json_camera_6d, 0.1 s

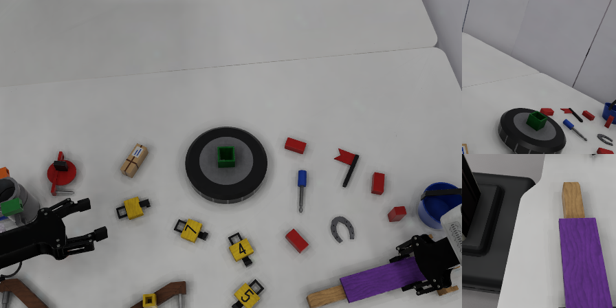R 298 201 757, -46 52 72, -26 -85 45, 42. L -217 101 677, 83 -27 49, 55 53 -65, 64. Camera 799, 0 -46 -89
{"right": {"position": [0.298, 0.201, 0.757], "rotation": [-0.847, -0.020, -0.531, -0.261, -0.854, 0.450], "gripper": 0.042}, "left": {"position": [-0.217, 0.101, 0.677], "rotation": [0.086, -0.805, -0.588, 0.549, 0.530, -0.646], "gripper": 0.064}}

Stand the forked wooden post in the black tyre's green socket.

{"right": {"position": [0.298, 0.197, 0.749], "rotation": [-0.849, -0.019, -0.528, -0.261, -0.854, 0.450], "gripper": 0.030}, "left": {"position": [-0.217, 0.101, 0.677], "rotation": [0.086, -0.805, -0.588, 0.549, 0.530, -0.646], "gripper": 0.064}}
